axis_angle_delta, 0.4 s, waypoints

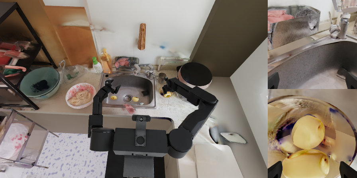R 514 -260 77, 2 0 -100, 35 -94 1, 75. L 558 210 121, 80 -59 -15, -59 -80 -1, 87. Camera -183 35 1170, 55 1 -84, 4 -100 1

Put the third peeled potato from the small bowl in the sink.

right position: -0.5 0.5 -1.5; rotation: -0.10 0.83 0.54 1.6; gripper: 7.6
left position: 0.1 0.0 0.2; rotation: -0.73 -0.67 -0.14 0.2; gripper: 8.8
